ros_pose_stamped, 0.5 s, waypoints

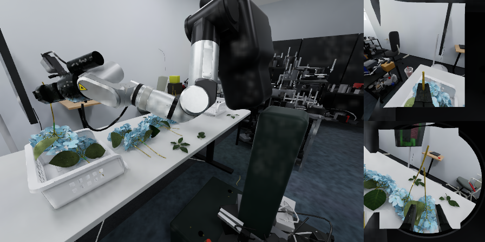R 444 -183 209, 88 32 -34, 43 -85 32, 38. L 354 623 355, 88 41 -22, 42 -91 0, 1. Camera -301 685 451, 62 -70 -37, -75 -66 0
right_pose: {position: {x: 0.4439, y: -0.1832, z: 0.2091}, orientation: {x: 0.772, y: 0.277, z: 0.573, w: 0.001}}
right_gripper: {position: 0.0383}
left_pose: {position: {x: 0.3541, y: 0.6226, z: 0.3552}, orientation: {x: -0.764, y: -0.170, z: -0.608, w: 0.134}}
left_gripper: {position: 0.0007}

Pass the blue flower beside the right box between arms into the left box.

right_pose: {position: {x: 0.4909, y: -0.1684, z: 0.1891}, orientation: {x: 0.769, y: 0.278, z: 0.575, w: 0.000}}
right_gripper: {position: 0.0396}
left_pose: {position: {x: 0.3541, y: 0.6226, z: 0.2652}, orientation: {x: -0.765, y: -0.172, z: -0.607, w: 0.131}}
left_gripper: {position: 0.0000}
